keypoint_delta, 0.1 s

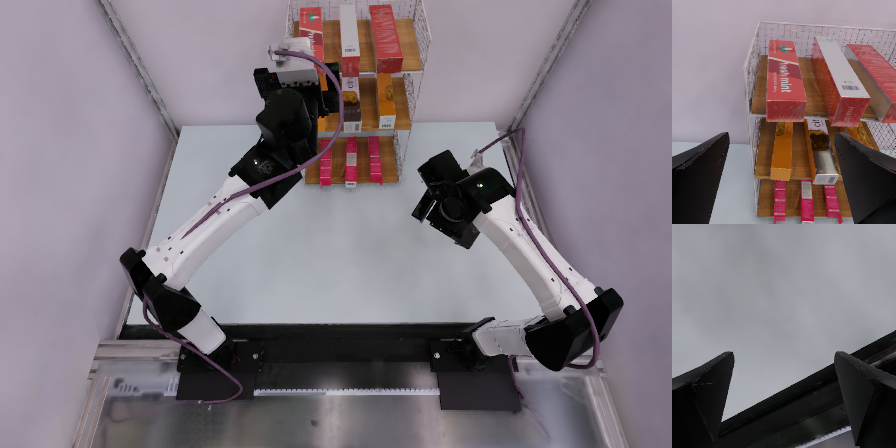R 226 724 413, 21 87 44, 82 9 -57, 85. L -66 457 584, -2 -13 99, 100 -7 1, 87. Camera 947, -1 86 50, 100 2 0

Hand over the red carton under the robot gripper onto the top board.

R500500500496500503504500497 L508522502506523502496510501
